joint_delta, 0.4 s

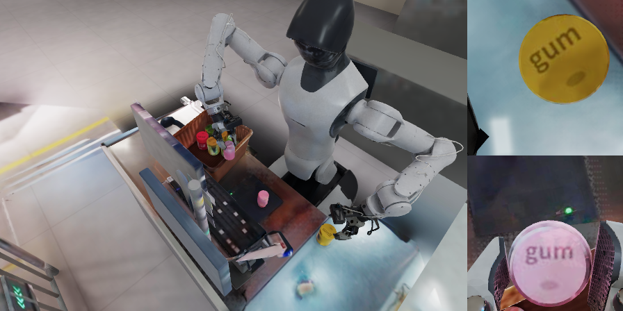R joints -100 29 103 -125 4 -32 22, 346 -156 273, 18 68 -71, 96 -27 -1, 46. L joints 133 -47 -132 -133 29 -38 -61, 261 342 136, 41 -36 -84, -68 -73 -2, 80. Camera 838 386 1092, -44 -46 -77, -72 69 -1

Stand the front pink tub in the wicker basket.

R589402427543469396571454 L498504520504520501505501
